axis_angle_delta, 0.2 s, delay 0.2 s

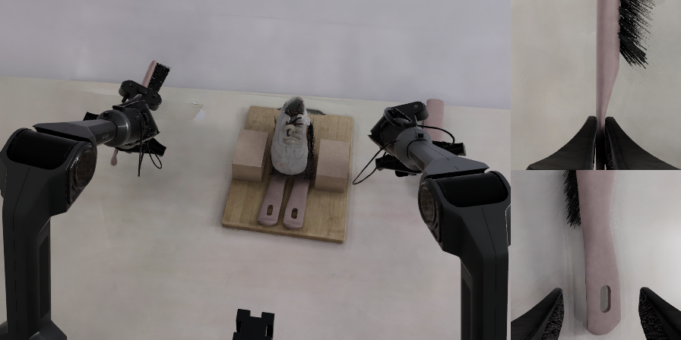R 504 -292 64, 39 -47 -79, -7 -87 48, 53. L 493 334 70, 49 41 -77, -2 -88 -48, 5. Camera -222 -38 885, 63 8 -77, 13 -99 0

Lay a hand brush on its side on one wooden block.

right position: 0.0 0.0 0.0; rotation: 0.11 -0.91 0.39 0.1; gripper: 5.2
left position: 0.0 0.0 0.7; rotation: -0.01 -0.66 0.75 0.9; gripper: 0.0
